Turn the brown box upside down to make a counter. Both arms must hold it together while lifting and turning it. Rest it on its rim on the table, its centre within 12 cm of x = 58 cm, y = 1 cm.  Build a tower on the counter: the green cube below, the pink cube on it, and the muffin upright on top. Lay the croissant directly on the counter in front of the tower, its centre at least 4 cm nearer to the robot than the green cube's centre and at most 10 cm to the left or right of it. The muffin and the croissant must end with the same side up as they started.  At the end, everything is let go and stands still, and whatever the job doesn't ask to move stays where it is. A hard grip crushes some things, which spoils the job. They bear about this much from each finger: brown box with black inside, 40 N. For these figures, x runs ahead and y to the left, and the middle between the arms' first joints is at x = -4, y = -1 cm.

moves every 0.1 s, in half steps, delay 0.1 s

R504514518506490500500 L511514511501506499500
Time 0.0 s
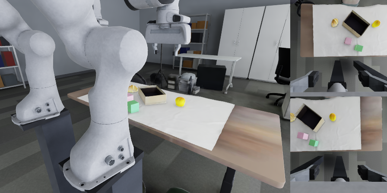C521 R523520427499600500578501438078e454433336 L428517503503600501579498439078e355434413

R510530538510480502500 L524526521501514496500
R516556568517468503500 L543550541501524493500
R520568586521460504500 L555560553502530490500
R522574596525456506500 L564570563503534489500
R523574595525454506500 L569574564503536489500
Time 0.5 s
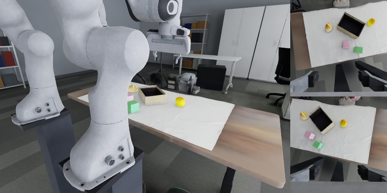C521 R525532441496599513592509462078e466429347 L437528511508600502565496424078e363430426

R525572596525454506500 L570576566502536487500
R523570595524456504500 L570576569502538487500
R515542558514476503500 L541542541501522493500
R514540554516476504500 L541542539501520493500
R508522534511480503500 L524518521501516493500
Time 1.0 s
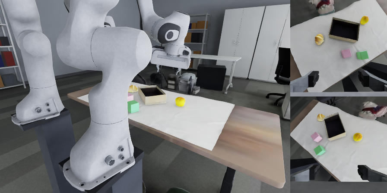C521 R530548462486595527599515499078e483430375 L452545526517599501539494408078e385429451

R516550565517472506500 L542552543500520492500
R519570582521458502500 L556568554504534490500
R522578602528452506500 L573580569504538487500
R526582598525454506500 L572586567503536489500
R526572595525454506500 L569576564502538487500
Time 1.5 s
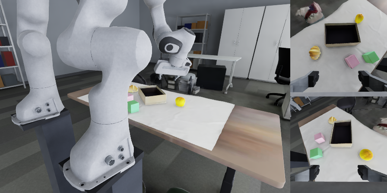C521 R534564480471589536592515536078e491440398 L465561538524597498512495401078e403438465

R525572594527454504500 L567574566503538486500
R522580594524454504500 L567580566503536486500
R522582588524456504500 L563578559502534487500
R522576585524456504500 L558574553500532489500
R516562562518466504500 L541556539502524490500
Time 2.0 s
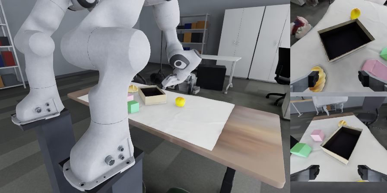C521 R539584503452579539567505574078e506462417 L482582553533594490477498403078e415456485

R512552544513476504500 L525546526501518493500
R504524518507488501500 L511520509501510499500
R501504507 L504504504
R500494500 L503496500
hold
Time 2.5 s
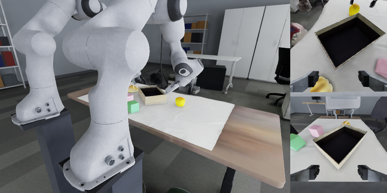C521 R541592511444574537556500583078e512476423 L486589558535593488467500406078e418466492

hold
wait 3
R493516504500500500495 L504518499500500500495
R486532508500500500495 L511536497500502500495
R477548514 L520554495
R476550518500502500500 L524558496
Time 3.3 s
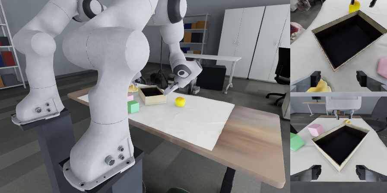C521 R539596511444574537555501583071e512478424 L487594557534593487466499406071e419469493

R479540515500502500495 L520548497500500497495
R484532513501502499495 L517538500500502497495e498534521
R493516507501502499495 L510518502500502497495
R499508504500502500495 L504508501500500500495
R500500503500500500495 L503500500500500500495
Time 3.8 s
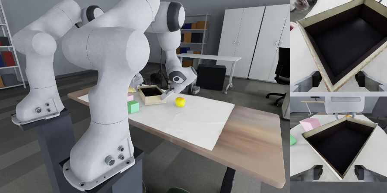C521 R534605514445575537557501582061e512484427 L491604556534593487465500406059e421478497

R500500503501500501495 L504500499500500500495
R499502501500500500495 L501500501500500500495
R500502500500500500495 L500500503500500500495
R491502506500500500496 L510498493
R491500508500500500495 L513498496500500497495
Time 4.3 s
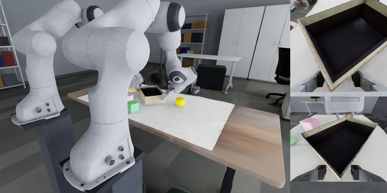C521 R534605514445575537557501582049e512483426 L491604556534593487465500406049e421477497

R487474510501500501495 L511476492
R486450511 L514452489
R484414510490500507500 L514424486487500504500
R484400507480500514500 L513414485476500510500
R484396510469502522500 L516420487462502512500e486484500
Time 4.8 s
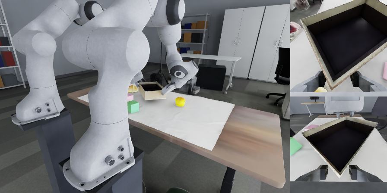C521 R535594514443575534557506582043e511478424 L491594557532593483466495406046e419472496

R484400513464504529500 L517428489455502511500e484508518
R486406517463504534500 L517440489448500507500
R490412518466506534500 L520442489448496504500
R493426515469508536500 L521452485446492500500
R491436517470510538500 L520456486448488498500
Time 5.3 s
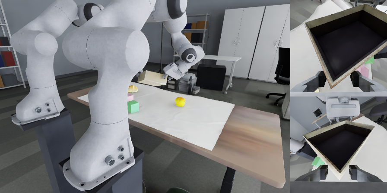C521 R535569514425565514554547570043e513475422 L490577556525581447470454417046e415475500

R490448518473514538500 L519464485449484494500
R491454520476516538500 L519468485451482492500
R490464518477520537500 L517474483452476494500
R490472518477522534500 L516478482455474494500
R490482518477524531500 L516486482458470494500
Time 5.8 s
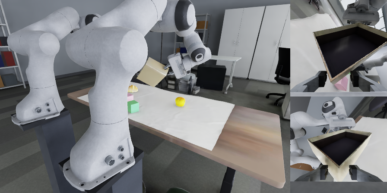C521 R535556515409540514542578546043e521484421 L491570554538551423482422440046e410487508

R490486518477524531500 L513490479458470497500
R490494518477528531500 L513494479460466497500
R491496517479528530500 L514494480462464498500
R491498517477530525500 L513492479465462501500
R490496515477530522500 L512490477467462504500
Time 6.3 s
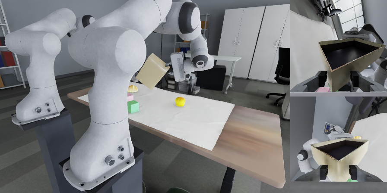C521 R537553518407519530525595518043e524485418 L491571551563523425497405469046e403488511

R489498514476530521500 L512488477470460507500
R489500514476530521500 L512488477472460508500
R491502514474534517500 L512488477472462511500
R491502511473536515500 L510486479473464512500
R489500508472538514500 L507484482476468515500
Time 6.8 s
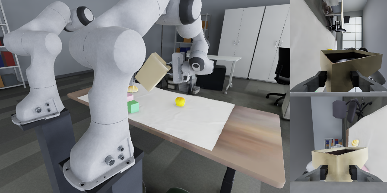C521 R538553520417513554508599489043e523476415 L490572548584513447514401498046e398477509

R491504508470538512500 L507484485476470518500
R491508508469538508500 L507484485476472521500
R491506508467536507500 L509484483477472522500
R491506508466536505500 L507482482479474524500
R491508506465534504500 L509482483477476525500
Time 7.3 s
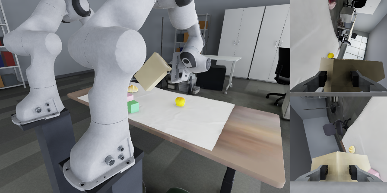C521 R541553521438525575489591461043e516463411 L489571546592523468532409525046e397465503

R490514504462530504500 L507486485477478528500
R489518506460528502500 L509490486479478530500
R491524508459526501500 L509494486480480531500
R490528507456524501500 L510498485478482532500
R489536506453520504500 L511504489477486534500
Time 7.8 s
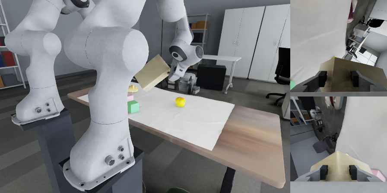C521 R543557522461552576472572436043e507457412 L487571543587545480548429551046e400456494

R490540507453518504500 L511508489477490537500
R489552508452514505500 L513514490474492537500
R490560510450512507500 L513520490473494538500
R487566510449506511500 L514528494471496537500
R487570510450504515500 L517534497469498536500
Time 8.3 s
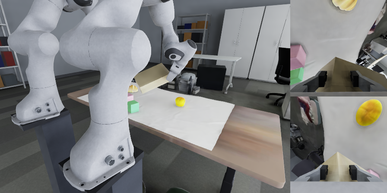C521 R544570522469579553457538418043e501463420 L486577541568568474562463569046e406456491

R489582508452502519500 L518546499466500534500
R486592508455502522500 L520552500464502532500
R484582510467500518500 L520552503472502522500
R486564511480498514500 L521546504482502513500
R484544510490498510500 L520538500490500504500
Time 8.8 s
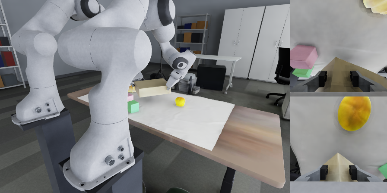C521 R545592522459588522451499413043e504482430 L485591541547575454568502574046e415467495

R483540508496498507500 L520536497
R483522508 L517518497
R482504507 L517502497
R483492508 L517490497
R483494506 L518492496
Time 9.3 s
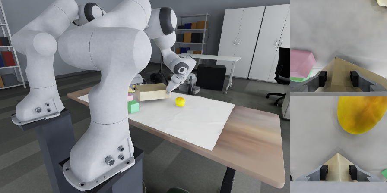C521 R545599522457588519451495413043e506490432 L486598542545575452568506573046e417473498

R482498504 L517496494
R482498504 L517496494
R482498507 L517496494
R482498507 L517496494
R482498507 L516494496
R482498507 L516494496
R482498507 L517494494
R483498506 L517494494
R483498506 L517494494
R483508506 L517506494497500497500
R483518506497498503500 L517518494
R482522507 L516524496496500496500
R483520508 L517522497
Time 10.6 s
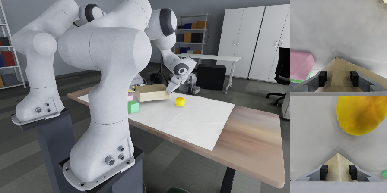C521 R545601522457588518451494413043e506492432 L486601541545574451568507573046e417475499

R483512508499498501500 L517512497
R484510507 L518508496496498496500
R487506507 L516506499
R489506506 L513504502
R497502503500500503512 L508500509500500497510
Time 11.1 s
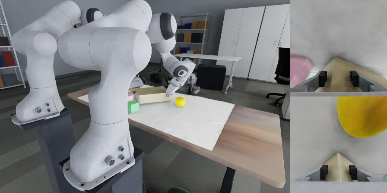C521 R545605522457589517452493413043e506495433 L486605541546573449568508573046e418479500

R504502499500500503512 L503496511500500497510
R510494499499500501530 L497492511500500497529
R514490497500500500523 L490492510499500499523
R507460499500498500512 L494462506499500499512
R500432500 L500432503
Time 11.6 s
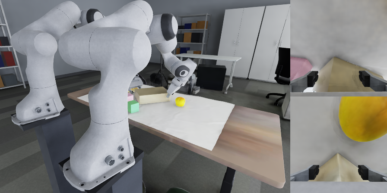C521 R546604522456588517452492413080e506493432 L485604544547572449568507573080e417478500

R463422477500480492500 L470414495514504511500
R428436453503462483500 L438420488528506523500
R396464437503456477500 L411434478537508529500
R397474433504454476500 L400442475538510530500
R403478430504454479500 L388456478539508531500
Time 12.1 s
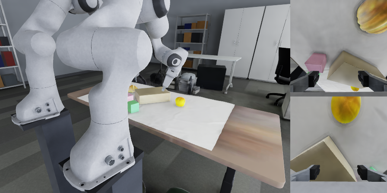C521 R531588513463593507478499402077e496472428 L472584543532588464571503570077e413457487

R404478431504454479500 L388456478539508531500
R403482433506454477500 L393464476537510529500
R400484433506454477500 L397472481534508529500
R400488433506454477500 L421494488527506521500
R403488433504454479500 L446510488521504516500
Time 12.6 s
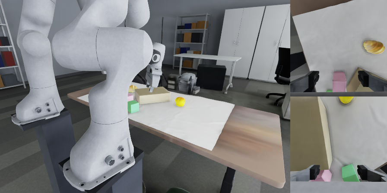C521 R505584497481598499523503403077e480454419 L444575538505600493576500565077e407441470

R404494434506456480500 L479512496510502507500
R409500436506458480500 L493504499
R434510453506468483500 L503496503
R455518468503478486500
R489512489500488494500
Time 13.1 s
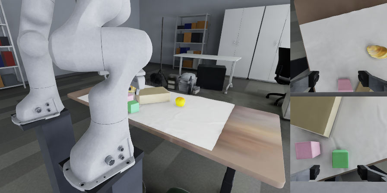C521 R481584482498600500558501418077e468445410 L440576537500600500577500564077e406440468

R501504496
R507496501
hold
hold
hold
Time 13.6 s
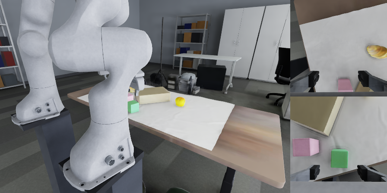C521 R481585481500600500560500420077e467446411 L440576537500600500577500564077e406440468

hold
hold
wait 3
R500518500500502500500
R500536500500504500500
R501562501501506499500
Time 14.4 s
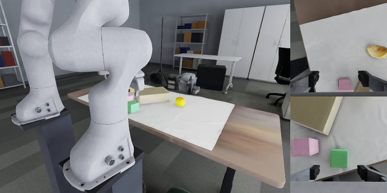C521 R481587481499600499559500420077e467447412 L440576537500600500577500564077e406440468

R503574503
R501568504
R500558506
R499544504
R499542501
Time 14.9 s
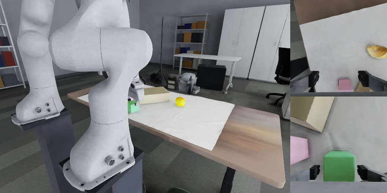C521 R481603481500600500558499418077e467457422 L440576537500600500577500564077e406440468

R500528503500502500495
R499516504500502500495
R499504504501502501495
R500504500500500500495
R500504500500500500495
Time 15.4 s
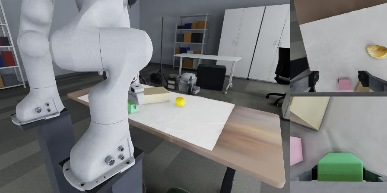C521 R481608481500600500557500418066e468461425 L440576537500600500577500564077e406440468

R500502500500500500495
R500474503500502500495
R500448503500502500495
R511410517500506500495
R524398530500512500495
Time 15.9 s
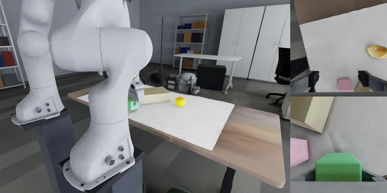C521 R482600482500600500556500417053e468457422 L440576537500600500577500564077e406440468

R546410558499514499495
R559428577499512499495
R570454597499512499495
R571468601497514500508
R575486605497514500500
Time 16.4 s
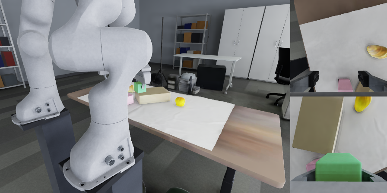C521 R495579500500600501545501411051e470452417 L440576537500600500577500564077e406440468

R574492607499512499500
R577502607499512499500
R577508607497514500500
R573518602499514501500
R567524600500512500500
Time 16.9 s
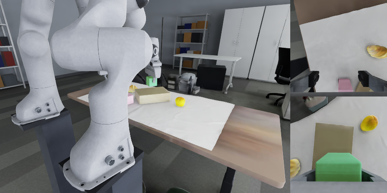C521 R515578527500600500534500406051e478468430 L440576537500600500577500564077e406440468

R546530573500510500500
R532532550499506501500
R513520521
R506506509
hold
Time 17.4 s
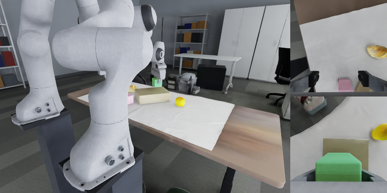C521 R525584541500600500528500404051e486488437 L440576537500600500577500564077e406440468

hold
hold
hold
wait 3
R500512500
R500524500
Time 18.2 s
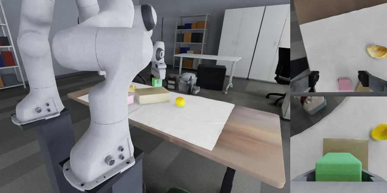C521 R525584541499600500528500404051e486488437 L440576537500600500577500564077e406440468

R500532500
R500530503
R500520503
R501514501
R501508501500500500528
